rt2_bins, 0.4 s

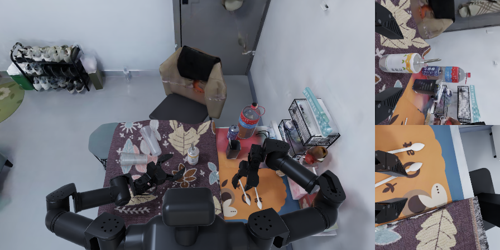R 276 -293 96, -28 8 -96, 26 97 1, 45. L 411 23 146, 63 -73 -26, -76 -65 0, 95. Camera -90 5 1245, 55 -2 -83, -3 -100 1

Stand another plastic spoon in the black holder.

0 109 108 115 120 98 178 145 128 128 128 128 128 128 30
